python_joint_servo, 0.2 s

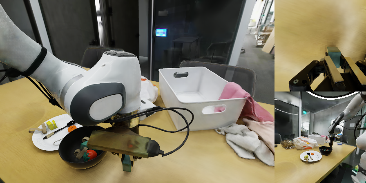R joints -36 -8 13 -148 3 142 -35, 396 -178 40, 0 0 -100, -15 99 0, 27. Camera 114 -328 457, 82 33 -47, 36 -93 -2
arm.servo_j([-0.637, -0.145, 0.218, -2.590, 0.045, 2.470, -0.618])
arm.gripper.move(0.027)

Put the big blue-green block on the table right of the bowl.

arm.servo_j([-0.639, -0.126, 0.217, -2.600, 0.033, 2.504, -0.632])
arm.gripper.move(0.000)
